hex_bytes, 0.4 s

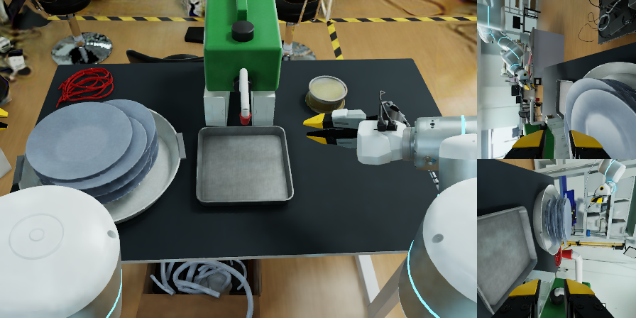R 164 635 601, -89 35 29, -33 -94 11, 25. L -458 568 555, 92 38 11, -38 92 -5, 24. Camera 845, 1 78 63, 100 -1 0

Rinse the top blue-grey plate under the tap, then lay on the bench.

8658478FC7FF7FF801D337EC86C7FD8247E7814D42
